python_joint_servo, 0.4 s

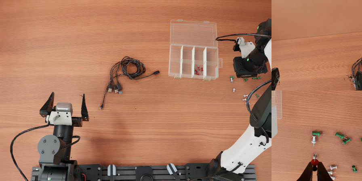R joints -18 116 89 -65 0 -22, 349 -368 71, -4 1 -100, 5 -100 -1, 7. L joints -3 0 0 -5 0 7, 244 240 173, 100 -3 -9, -4 -99 -13, 93. Camera 43 19 881, 30 1 -96, -1 -100 -1
right.servo_j([-0.322, 2.017, 1.547, -1.142, -0.002, -0.388])
right.gripper.move(0.007)
left.servo_j([-0.056, 0.002, 0.007, -0.090, -0.006, 0.128])
left.gripper.move(0.093)

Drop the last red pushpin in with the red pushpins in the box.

right.servo_j([-0.132, 1.925, 1.438, -1.105, 0.001, -0.241])
right.gripper.move(0.000)
